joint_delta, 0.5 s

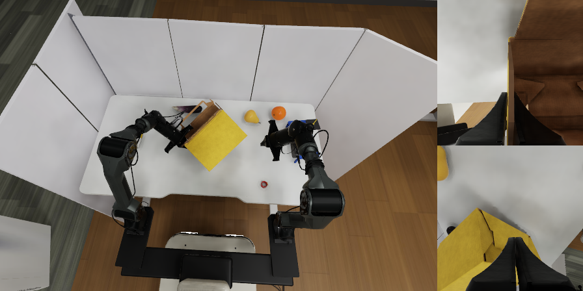R joints 0 81 -61 24 62 73, 298 -213 217, 22 38 -90, -96 -11 -27, 0. L joints -7 111 -68 -42 62 -19, 317 119 120, -14 -59 -79, 60 -69 41, 2. Camera -153 -38 1067, 46 2 -89, 5 -100 1

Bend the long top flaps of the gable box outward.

R733456497187447516500 L448419458655416633498
